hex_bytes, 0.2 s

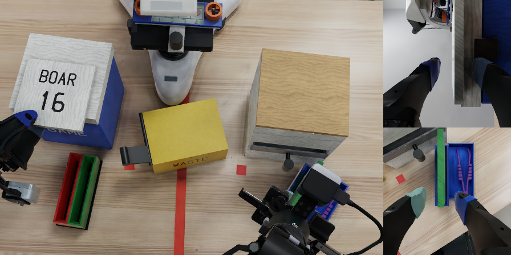R 167 745 131, 33 81 49, 82 0 -57, 33. L -247 712 263, 69 0 72, -1 100 1, 37. Camera 903, 0 94 33, 100 0 0

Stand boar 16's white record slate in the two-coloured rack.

800800800800800800A867F47EA7F58067F97F4A47
